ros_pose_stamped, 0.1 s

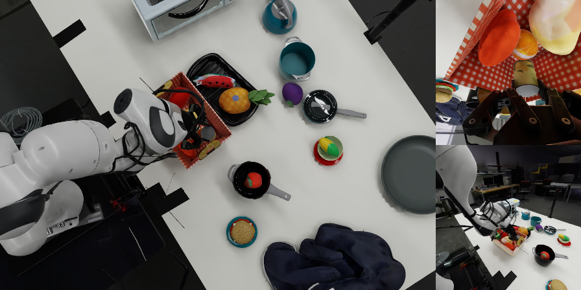R 506 -82 95, 41 -41 -81, 70 71 -1, 43. Camera 440 -251 1375, 6 9 -99, 84 -55 0
pose: {position: {x: 0.5059, y: -0.0817, z: 0.0946}, orientation: {x: 0.360, y: 0.882, z: -0.119, w: 0.281}}
gripper: {position: 0.0430}

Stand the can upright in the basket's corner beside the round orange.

pose: {position: {x: 0.5174, y: -0.0846, z: 0.0759}, orientation: {x: 0.373, y: 0.879, z: -0.116, w: 0.274}}
gripper: {position: 0.0030}
